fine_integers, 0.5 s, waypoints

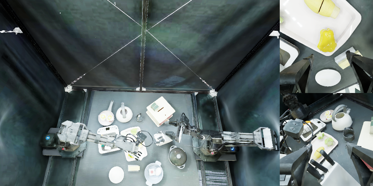R 71 -149 225, 26 92 -30, 87 -36 -33, 61. L -64 46 96, 2 -2 -100, -57 -82 0, 61. Camera -196 14 1241, 44 0 -90, 2 -100 2
7145,-14939,22496,-17889,-9085,-10072,6140,-6422,4614,9618,29879,-9356,317,6073

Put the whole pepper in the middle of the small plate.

7117,-14930,22505,-17879,-9092,-10071,6140,-6051,5019,8186,30148,-9241,-53,6140
